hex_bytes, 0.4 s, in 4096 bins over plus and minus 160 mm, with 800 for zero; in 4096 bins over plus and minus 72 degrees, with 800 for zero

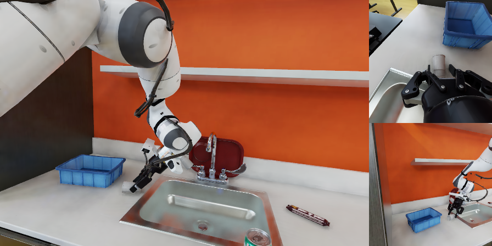R -185 386 718, -70 71 -5, -7 0 100, 63. Camera 414, 1 16 99, 100 -5 0

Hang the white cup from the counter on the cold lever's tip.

7FA802806800800800466
